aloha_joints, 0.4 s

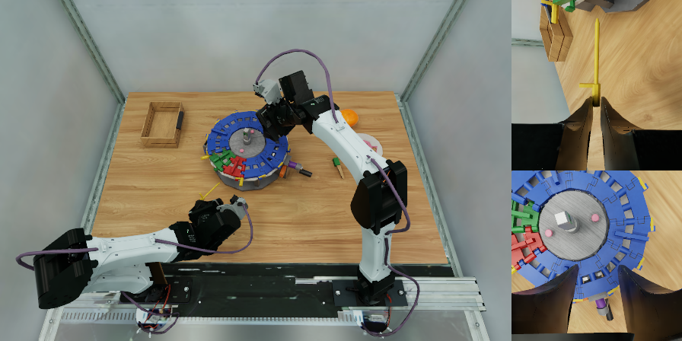R joints 27 113 110 -43 -16 -17, 439 -27 192, 44 55 -71, 78 -63 0, 49. L joints -63 67 26 -11 -56 21, 231 185 98, 89 8 -45, -38 -42 -82, 9. Camera -142 -3 941, 50 2 -86, 2 -100 -2
[-1.095, 1.162, 0.461, -0.198, -0.981, 0.369, 0.10, 0.477, 1.980, 1.917, -0.746, -0.279, -0.294, 0.56]

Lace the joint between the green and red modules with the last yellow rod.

[-1.057, 1.211, 0.472, -0.093, -1.042, 0.452, 0.00, 0.477, 1.980, 1.917, -0.746, -0.279, -0.294, 0.57]
